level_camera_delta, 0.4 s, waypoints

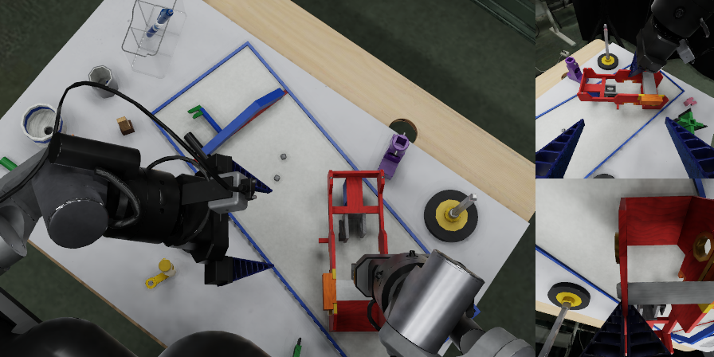R 173 1118 154, 0 96 26, -100 0 -1, 5. L -2 995 181, 83 56 -3, 2 -9 -100, 102. Camera 1197, 0 97 24, 100 0 0

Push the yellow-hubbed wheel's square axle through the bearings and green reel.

R499500500500500500516 L500500500500500500501
